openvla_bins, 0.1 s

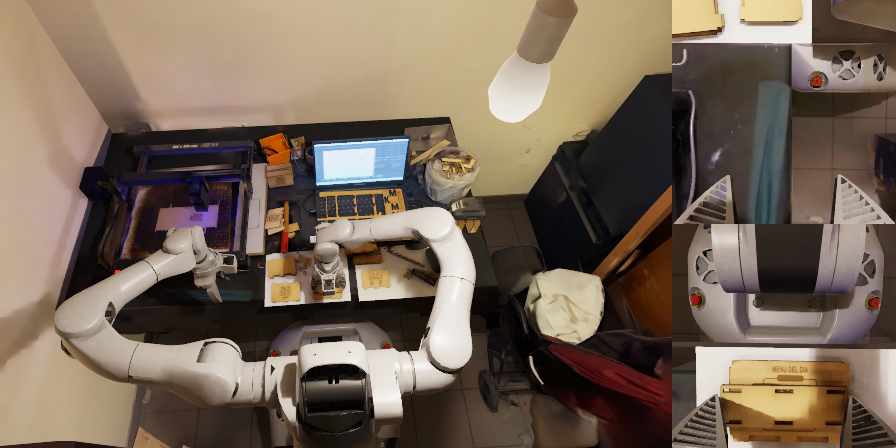R -27 223 1467, 0 52 86, -100 6 -4, 96. L -389 214 1376, 1 52 86, 7 85 -52, 76. Camera 1399, 0 -52 -86

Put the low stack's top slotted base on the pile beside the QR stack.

127 128 129 128 128 128 200 128 128 128 128 128 128 161
